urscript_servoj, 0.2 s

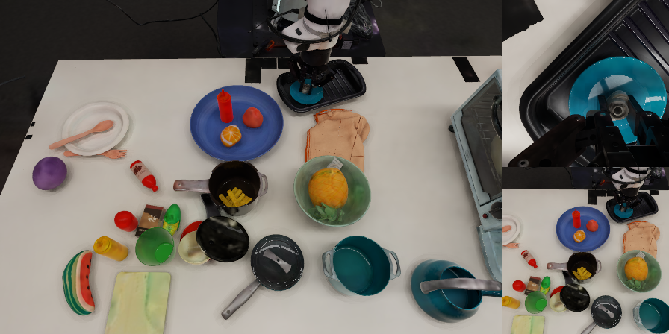R joints -7 6 5 -157 -3 164 26, 393 -5 24, 0 0 -100, 43 90 0, 22. Camera 976 -170 661, -45 0 -89, 0 100 0
servoj([-0.1240, 0.1046, 0.0959, -2.7480, -0.0497, 2.8687, 0.4554])
rq_move(190)

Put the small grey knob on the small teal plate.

servoj([-0.1240, 0.1046, 0.0959, -2.7479, -0.0509, 2.8696, 0.4554])
rq_move(133)
